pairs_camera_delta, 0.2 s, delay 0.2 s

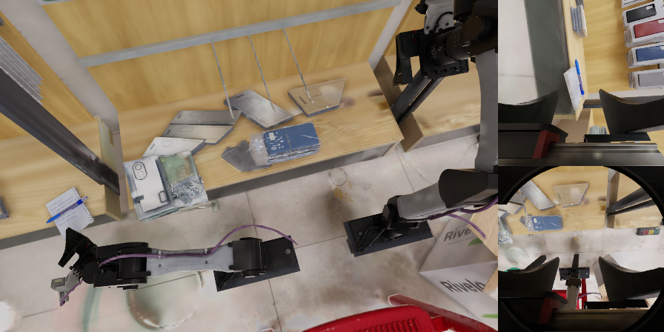R 371 -201 736, -9 -12 99, 98 -19 7, 87. L -552 229 1041, -88 -41 23, 5 -55 -83, 87. Camera 1076, 0 -36 -93

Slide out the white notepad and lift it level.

R: position x=+0 y=+0 z=+0 | L: position x=-7 y=+5 z=+16 rotation rx=+11.8 ry=+0.2 rz=-5.8
